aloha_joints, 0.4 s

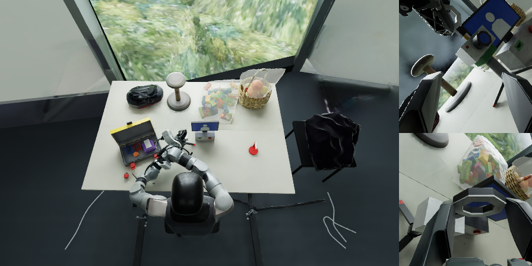R joints -96 17 49 57 68 57 -74, 404 62 175, 90 -27 -34, 6 -70 71, 44. L joints -30 48 -50 42 10 -61 32, 339 122 100, 74 -63 25, -27 -62 -74, 55. Camera -144 -41 1193, 47 1 -88, 1 -100 0
[-0.517, 0.839, -0.870, 0.739, 0.168, -1.066, 0.556, 0.66, -1.675, 0.296, 0.847, 0.990, 1.184, 1.003, -1.291, 0.52]

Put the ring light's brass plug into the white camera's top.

[-0.517, 0.839, -0.870, 0.739, 0.168, -1.066, 0.556, 0.66, -1.653, 0.312, 0.876, 1.017, 1.160, 0.968, -1.262, 0.00]
